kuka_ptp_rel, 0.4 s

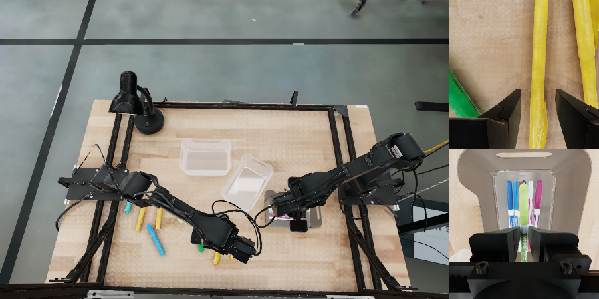R joints 20 91 60 -58 0 22, -92 -210 73, 0 0 -100, -100 3 0, 9. L joints -25 137 115 -67 0 -106, -205 44 23, 1 1 -100, -17 -99 -1, 25. Camera -321 27 1023, 43 0 -90, 2 -100 1

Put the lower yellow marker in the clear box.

R: PTP_REL {A1 -0.03, A2 2.61, A3 -4.82, A4 7.52, A5 0.04, A6 0.03}
R: GRIP(0.0)
L: PTP_REL {A1 -0.08, A2 0.10, A3 -1.45, A4 1.70, A5 -0.19, A6 0.37}
L: GRIP(0.0)
